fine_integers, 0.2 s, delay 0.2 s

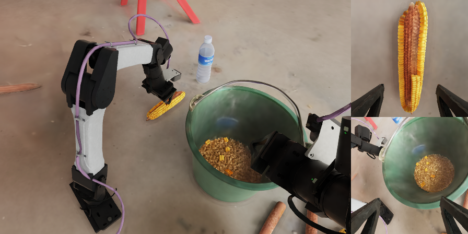R 299 45 360, 35 66 -66, 48 -73 -48, 77. L 381 505 83, 20 2 -98, 13 -99 1, 68. Camera 35 6 725, 40 48 -79, 77 -63 1
29869,4468,35992,-23517,-4587,-6793,7659,38133,50525,8253,-31169,-2069,-3140,6808

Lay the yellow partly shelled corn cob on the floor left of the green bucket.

29854,4478,36000,-23517,-4587,-6793,7562,38991,50810,10829,-31303,-1937,-4236,6974
